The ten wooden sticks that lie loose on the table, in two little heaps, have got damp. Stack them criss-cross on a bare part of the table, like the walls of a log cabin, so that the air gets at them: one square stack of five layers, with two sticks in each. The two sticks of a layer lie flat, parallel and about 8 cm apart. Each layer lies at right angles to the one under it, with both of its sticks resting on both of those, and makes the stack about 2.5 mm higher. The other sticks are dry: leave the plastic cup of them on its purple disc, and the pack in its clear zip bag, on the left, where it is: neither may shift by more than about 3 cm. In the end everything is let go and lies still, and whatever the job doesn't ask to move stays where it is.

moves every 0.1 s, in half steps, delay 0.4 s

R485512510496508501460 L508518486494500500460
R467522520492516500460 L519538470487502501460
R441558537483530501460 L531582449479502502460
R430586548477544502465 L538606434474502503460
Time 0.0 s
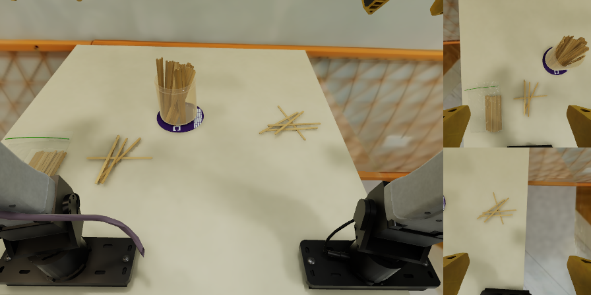C546 R571537363498590543600501503094 L438537364503589546600498497094

R427618552470560504477 L535628435471502506470
R429632552470570504493 L529640444469500506489
R437636544471574506500 L522640454467500507500
R443636538471576508500 L515632461469498508500
R457626527474572509500 L509610477473500507500
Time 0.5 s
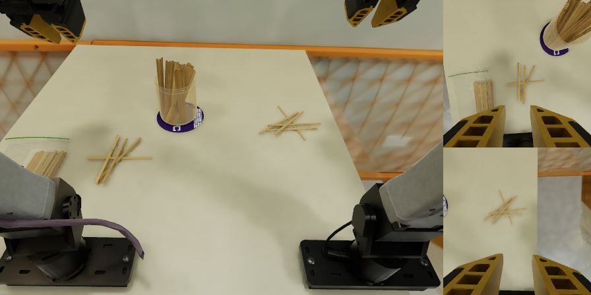C546 R558549370501595531600501492021 L444556354505596528600497494013

R465618519476568512500 L503598484471500506500
R477596508480558513500 L500572494478500504500
R481582501483550514500 L499550496484500504500
R486558498488538513500 L498528499495500503500
R490544497491528510500 L500516500
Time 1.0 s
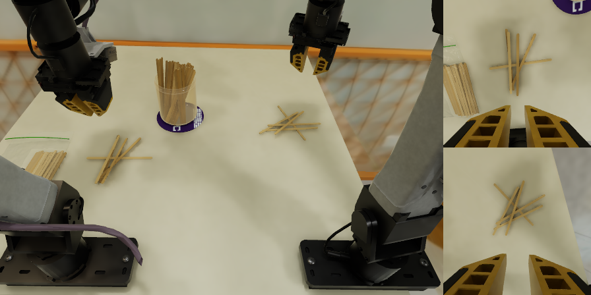C546 R547577378506600508588498453020 L448583347503600505600498493012

R494528498496518507500 L500508500
R498520499496512505500 L500506500
R500514500497508503500 L500504500
R500510500498506501500 L500504500
R500510500
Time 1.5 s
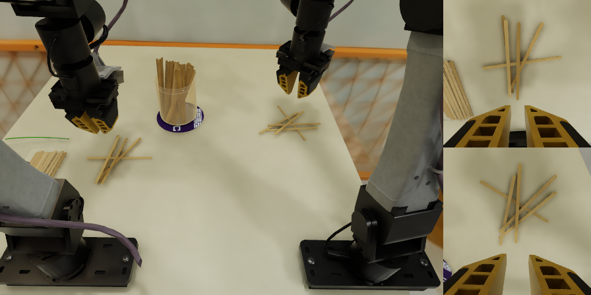C546 R544588378501600500577499436020 L448589346502600498600498494012

R500510500
R500510500
R500506500
hold
hold
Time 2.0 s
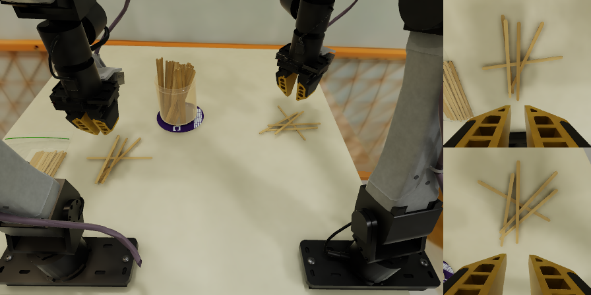C546 R544589378500600499575499434020 L448590346501600498600499493012

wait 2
R491508489 L501508517
R481514480 L501514534500502500500
R471532464 L502534551
R460538459 L503546568
R462542464 L503552563500504500500
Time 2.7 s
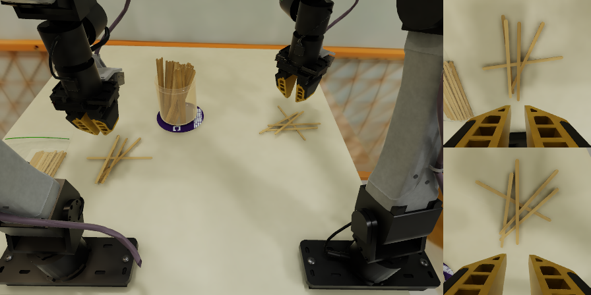C546 R544591378500600498574499433020 L448590347501600500600499493012

R472540475506498502500 L503556549
R484526491508498502500 L502544528
R490518493 L501538511
R490506497 L499528498
R490500497 L500520494
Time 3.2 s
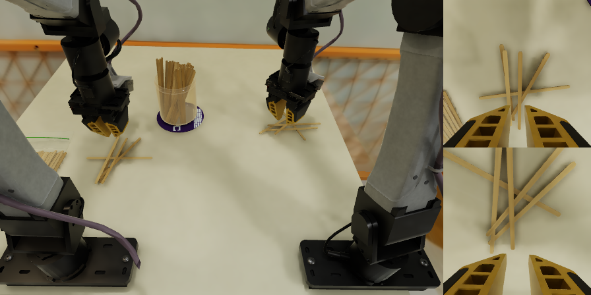C546 R540604372500600496573497432020 L448602357501600498600499492012

R490496499 L499512496
R490494499 L499508498
R490494497 L499508498
R490494497 L499508498
R490494497 L499508498
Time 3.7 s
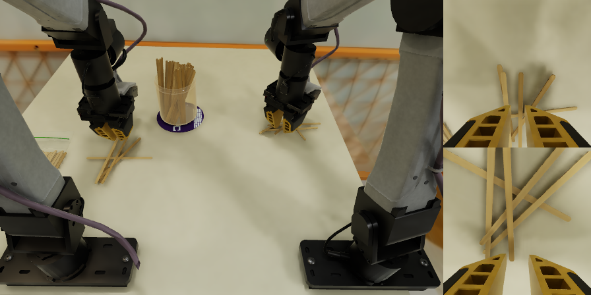C546 R540607371500600498573498432020 L449606359501600499600499492012

R492494500 L499506498
R494494500
R498494501
R499494502
R499494502
R499494502
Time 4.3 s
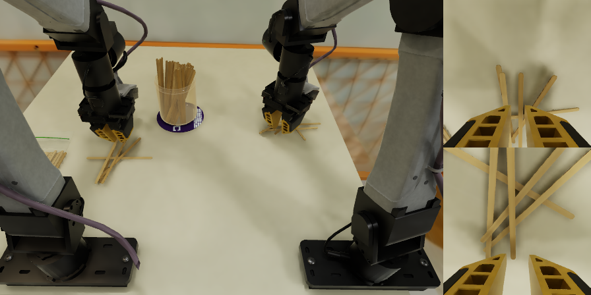C546 R539607370500600497574498433020 L449607358501600498600499491012

R499494502
R499494502
hold
hold
hold
hold
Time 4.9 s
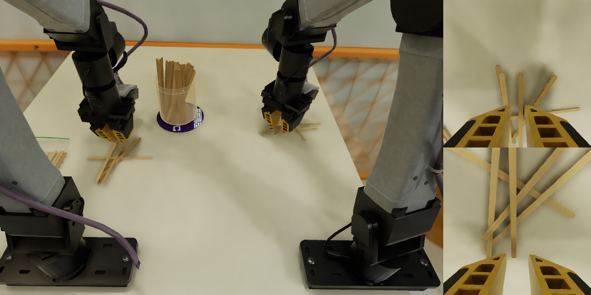C546 R538607371500600498574499433020 L449607358501600498600499491012

R500504500 L501504496
R500508500 L500508494
R501516498 L499514489
R501522496 L499518489
R502526494 L501518490
R502528494 L500518492
R502528494 L499518496
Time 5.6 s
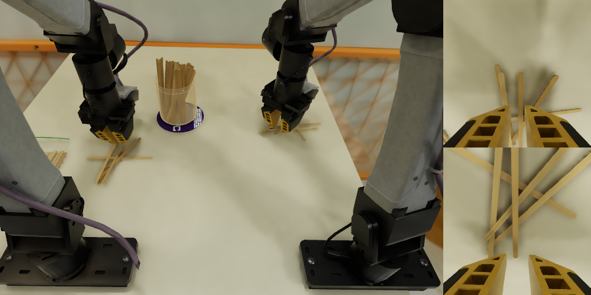C546 R538607371499600499574500433020 L449608357501600498600499491012

R502530494494498498500 L501516498
R502534492492498498500 L500514500
R503536490492498498500 L499514502
R503534488490498497500 L499514502
R503530488490498497500 L502514501
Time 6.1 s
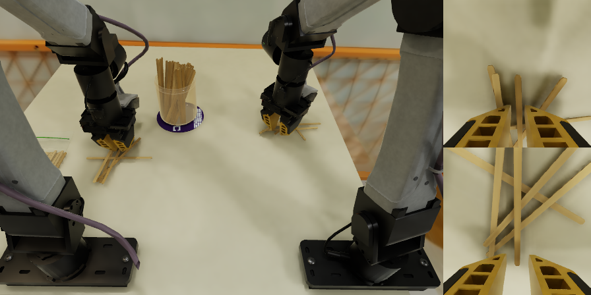C546 R538609371499600502574502433020 L449612356501600498600499491012

R503526490490498497500 L502514501
R505526491490498497500 L500514500
R503526490490498497500 L500514500
R503524490492498498500 L500514500
R502518492494498498500 L500514500
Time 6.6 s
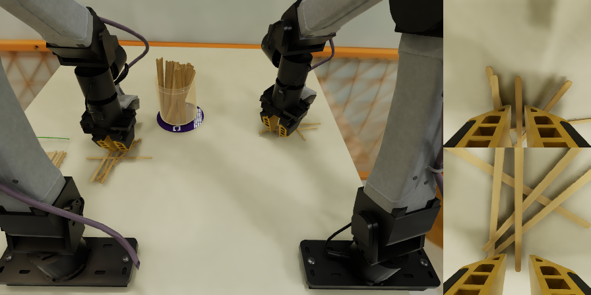C546 R538611372499600502574502433020 L449612356501600498600499491012

R501510496 L500514500
R501510496 L500514500
R501510496 L500514500
R501510496496500499485 L500506500500502500494
R501510496496500499485 L500496500500502500494
R501510496496500499495
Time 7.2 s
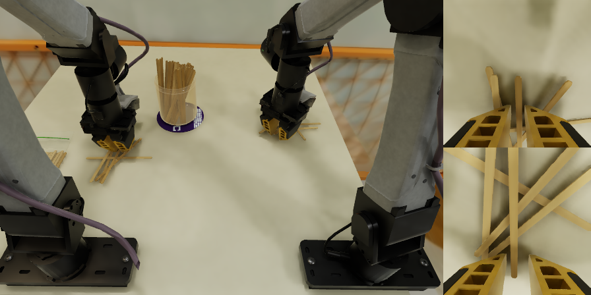C546 R538613371499600500574500433020 L449612356501600498600499491012

R501510496 L501498496
R501510496
R501510496
R501510496496498499507 L501482504504500499500
R501510496 L501468513513500499500
